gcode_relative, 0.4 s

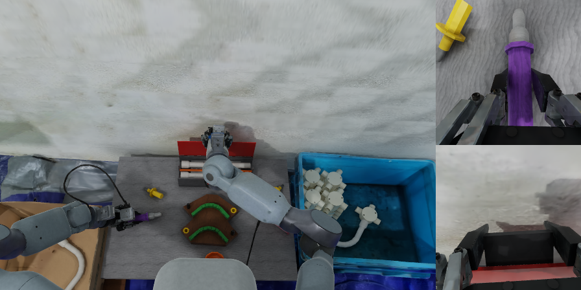R 724 -28 352, 83 0 -56, 0 -100 -1, 70. L 434 263 177, 26 -54 -80, -96 -21 -17, 26. Camera -16 -6 1555, 49 -2 -87, 0 -100 2

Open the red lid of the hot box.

T1 G91 G1 X1.0 Y-0.3 Z-1.9 A-0.1 B0.0 C-0.1 S99.8
T2 G91 G1 X0.0 Y0.0 Z0.0 A0.0 B0.0 C0.0 S0.0
